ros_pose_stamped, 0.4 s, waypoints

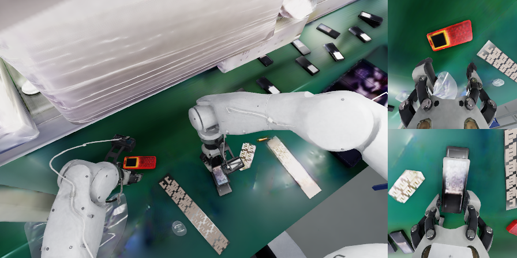R 395 -58 43, -43 4 -90, 8 100 1, 55. L 516 232 83, 19 -20 -96, -72 -70 0, 73. Camera 280 119 768, 36 -23 -91, -52 -86 1
right_pose: {position: {x: 0.3945, y: -0.0577, z: 0.0434}, orientation: {x: -0.037, y: -0.974, z: -0.011, w: 0.224}}
right_gripper: {position: 0.0551}
left_pose: {position: {x: 0.5159, y: 0.2322, z: 0.0832}, orientation: {x: 0.913, y: -0.384, z: 0.128, w: 0.053}}
left_gripper: {position: 0.0733}

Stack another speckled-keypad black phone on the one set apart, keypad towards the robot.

right_pose: {position: {x: 0.3801, y: -0.0537, z: 0.0376}, orientation: {x: -0.035, y: -0.974, z: -0.010, w: 0.225}}
right_gripper: {position: 0.0149}
left_pose: {position: {x: 0.5158, y: 0.2321, z: 0.0831}, orientation: {x: 0.913, y: -0.384, z: 0.128, w: 0.053}}
left_gripper: {position: 0.0730}
